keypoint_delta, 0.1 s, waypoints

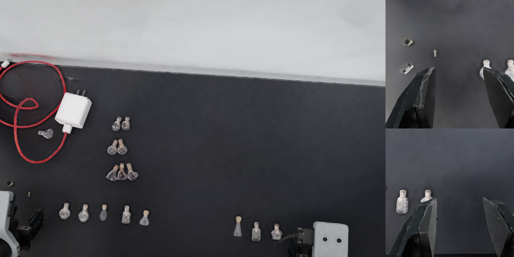R 195 697 9, 5 79 61, 100 0 -8, 44. L -294 695 56, 5 79 61, 100 -1 -7, 45. Camera 763, 0 96 29, 100 0 0

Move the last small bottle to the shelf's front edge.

R502500502499500502507499501 L500499501496502499505502499
